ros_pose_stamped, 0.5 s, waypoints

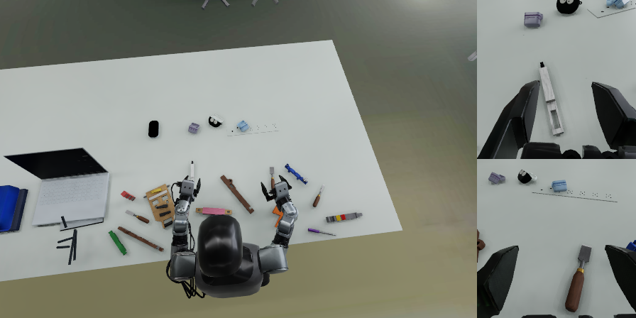R 309 -200 98, 91 29 -30, 30 -95 -3, 82. L 350 148 76, 91 -22 -36, -28 -95 -12, 49. Camera 24 -35 1083, 38 -3 -93, -7 -100 0
right_pose: {position: {x: 0.3089, y: -0.2000, z: 0.0977}, orientation: {x: -0.797, y: -0.111, z: -0.585, w: 0.101}}
right_gripper: {position: 0.0818}
left_pose: {position: {x: 0.3502, y: 0.1482, z: 0.0757}, orientation: {x: 0.810, y: -0.150, z: 0.566, w: 0.030}}
left_gripper: {position: 0.0487}

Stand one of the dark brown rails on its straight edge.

left_pose: {position: {x: 0.3412, y: 0.1029, z: 0.0647}, orientation: {x: 0.767, y: -0.446, z: 0.461, w: 0.023}}
left_gripper: {position: 0.0482}
